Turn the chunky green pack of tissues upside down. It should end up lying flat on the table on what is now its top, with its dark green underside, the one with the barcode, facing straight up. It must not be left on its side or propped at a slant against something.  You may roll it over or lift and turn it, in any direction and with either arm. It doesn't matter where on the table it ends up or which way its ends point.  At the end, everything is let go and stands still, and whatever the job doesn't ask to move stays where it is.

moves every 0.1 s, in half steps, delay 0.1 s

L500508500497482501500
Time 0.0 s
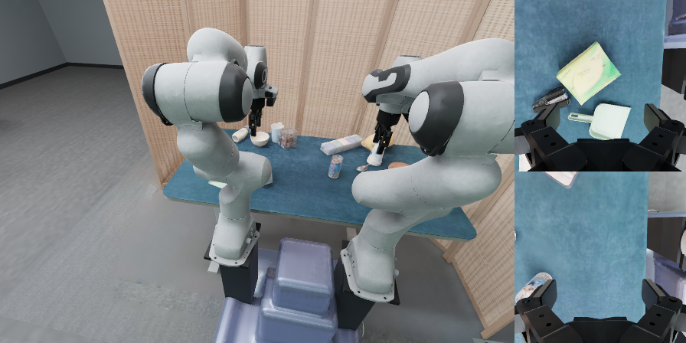C538 R619633453498600496477496403085e594544341 L498632483501600498479499402085e471545369

L500518500493464502500
L500532500488440504500
L500546500483424507500
L499554502478414507500
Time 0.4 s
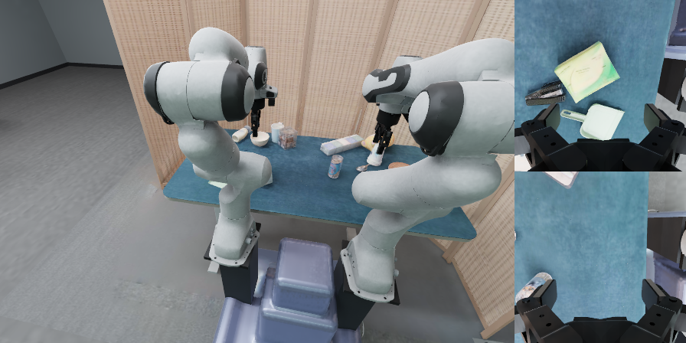C538 R619633453498600496477496403085e594544341 L498633483501600497498497400085e473544371

L501558504476410506500
L500558506476406506500
L501558509476406506500
L503558510478406507500
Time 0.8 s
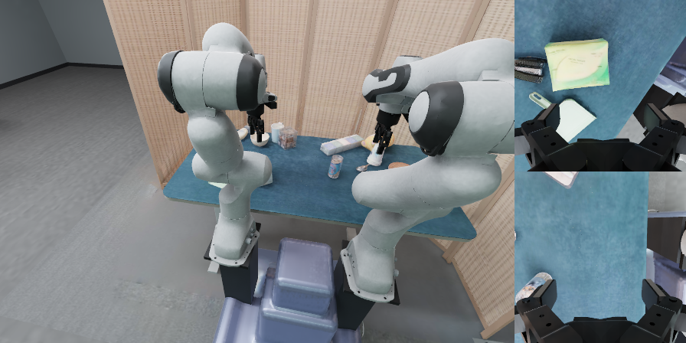C538 R619633453498600496477496403085e594544341 L497641482502599487541487410085e478541377

L504558512479406505500
L504560512481406506500
L504562512481406506500
L504564512480406508500
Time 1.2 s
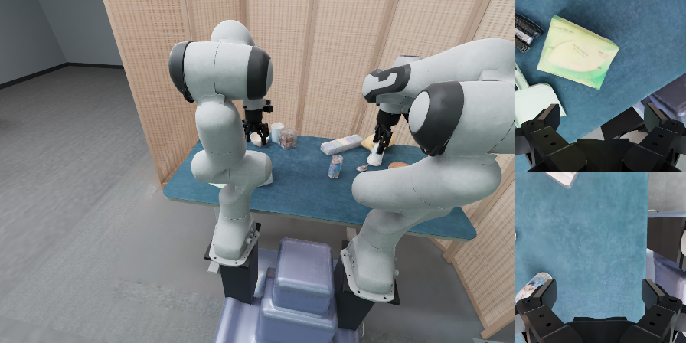C538 R619633453498600496477496403085e594544341 L498648481507597479578481441085e482539386

L504568512478406507500
L503570510478406507500
L504574508479406505500
L502576505481406506500
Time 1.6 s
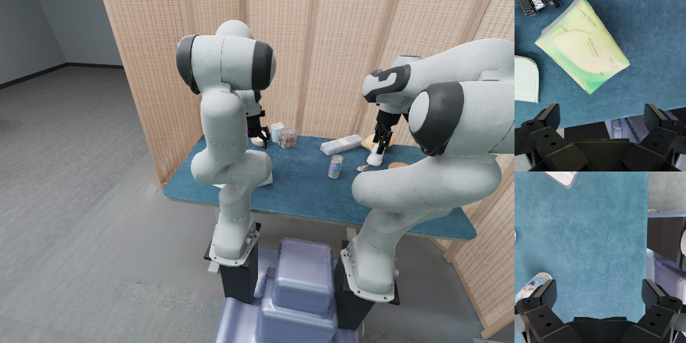C538 R619633453498600496477496403085e594544341 L498656483515595474597480485085e483537395

L503578503480406508500
L502568501483418507500
L502558501485432505500
L500540500490456503500
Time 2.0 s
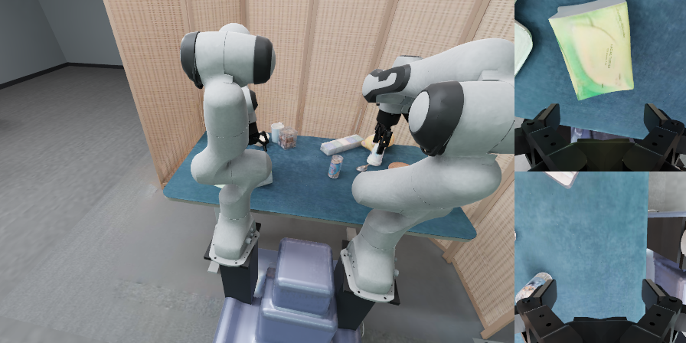C538 R619633453498600496477496403085e594544341 L499665483524594474594484529085e483537402

L500526500495476502500
L500516500497488503500
L502512501499492502500
L502510501499494502500
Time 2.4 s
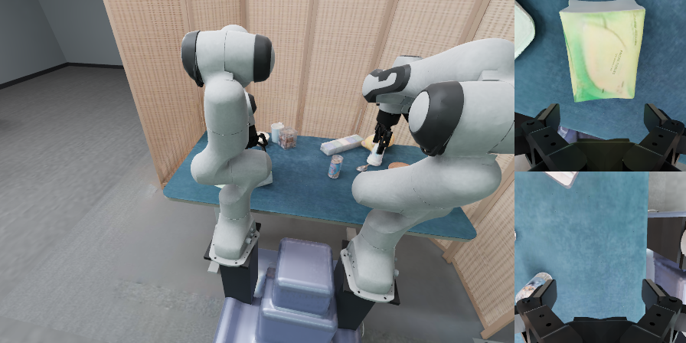C538 R619633453498600496477496403085e594544341 L499668484526593475590486541085e483537405

L500510500
L501510498
L499508497
L501506498
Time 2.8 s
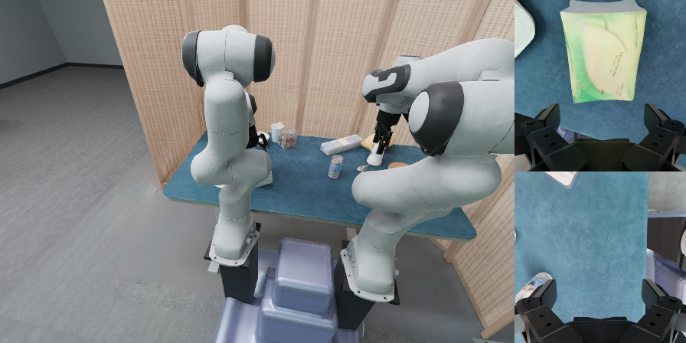C538 R619633453498600496477496403085e594544341 L499669484526593475589486543085e483537405

hold
hold
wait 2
L494536506505500491500
L489574513509502482500
